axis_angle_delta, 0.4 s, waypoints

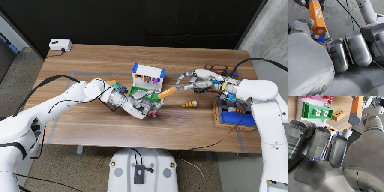R 495 -149 295, -31 84 -45, -85 -3 53, 35, tips -64 -142 230, -61 -186 231, -28 -145 132, -7 -147 129, 13 -153 122. L 471 -73 252, 29 -84 46, -80 -47 -36, 21, tips -65 152 217, -66 183 218, -33 152 123, -12 153 120, 8 159 113. Camera 157 1 848, 46 0 -89, 1 -100 0

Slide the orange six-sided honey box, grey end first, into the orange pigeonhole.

right position: 3.7 -0.6 1.3; rotation: -0.72 -0.67 -0.18 8.5; gripper: 4.6; thumb: -0.1 0.2 0.0; index: -0.1 -0.3 0.0
left position: 1.4 -0.1 -1.5; rotation: 0.38 0.28 0.88 11.5; gripper: 0.5; thumb: 0.0 0.0 0.0
